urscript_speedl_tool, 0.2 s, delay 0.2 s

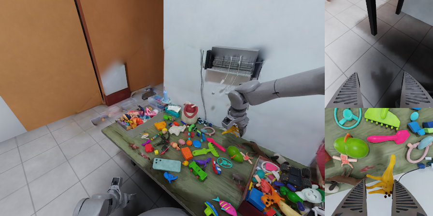R 450 559 605, 34 90 28, -50 -8 86, 75. L -224 840 363, 0 88 48, 100 0 0, 119. Base. Camera 670, 0 54 84, 100 0 0

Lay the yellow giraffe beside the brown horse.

speedl(in_tool([0.059, -0.013, 0.143, 0.03, 0.01, -0.02]), a=5) # right
rq_move(106) # right
speedl(in_tool([0.000, 0.000, 0.000, 0.00, 0.00, 0.00]), a=5) # left
rq_move(3) # left
set_base([0.000, 0.000, 0.00])
